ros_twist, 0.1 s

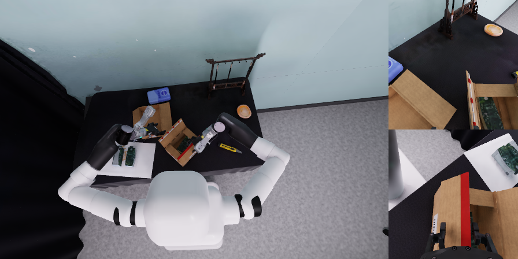R 326 -26 148, -28 65 -70, 67 66 34, 44. L 438 153 208, 40 -52 -76, -72 -69 9, 62. Camera 31 -42 1264, 34 -1 -94, -6 -100 -1

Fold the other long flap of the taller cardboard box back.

right_twist: {linear: {x: -0.099, y: -0.099, z: 0.027}, angular: {x: 0.00, y: 0.00, z: 0.00}}
right_gripper: {position: 0.045}
left_twist: {linear: {x: 0.003, y: -0.006, z: 0.007}, angular: {x: -0.02, y: -0.01, z: -0.01}}
left_gripper: {position: 0.062}
